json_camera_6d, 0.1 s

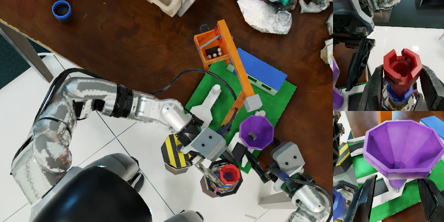R 196 72 917, -53 -67 52, 83 -54 15, 48. L 127 130 878, 70 72 7, -70 70 -16, 40. Camera 987, 0 -24 -97
{"right": {"position": [0.196, 0.072, 0.917], "rotation": [-0.185, -0.508, -0.841, 0.828, -0.542, 0.146], "gripper": 0.048}, "left": {"position": [0.127, 0.130, 0.878], "rotation": [0.164, -0.067, -0.984, -0.700, 0.695, -0.164], "gripper": 0.040}}

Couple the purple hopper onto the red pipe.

{"right": {"position": [0.191, 0.062, 0.935], "rotation": [-0.218, -0.516, -0.828, 0.789, -0.592, 0.161], "gripper": 0.048}, "left": {"position": [0.127, 0.130, 0.878], "rotation": [0.165, -0.066, -0.984, -0.699, 0.696, -0.164], "gripper": 0.000}}
